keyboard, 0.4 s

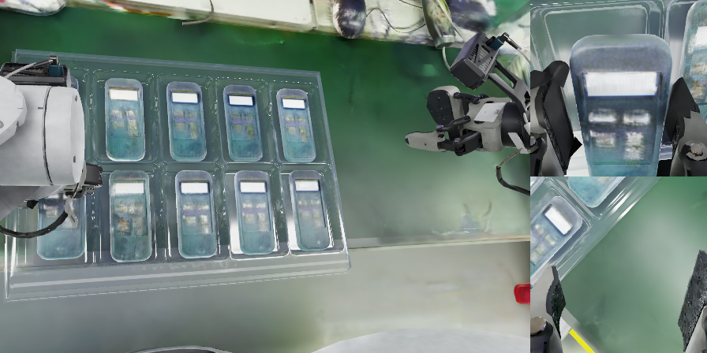R 417 533 304, -54 79 29, 60 11 79, 75. L -42 637 194, 10 98 16, 99 -11 9, 54. Camera 704, 31 89 33, 94 -33 0

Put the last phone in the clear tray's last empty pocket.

R> d10 f2 w5 i1 e1 l3 L> a3 f10 s1 k1 q1 j3 x40
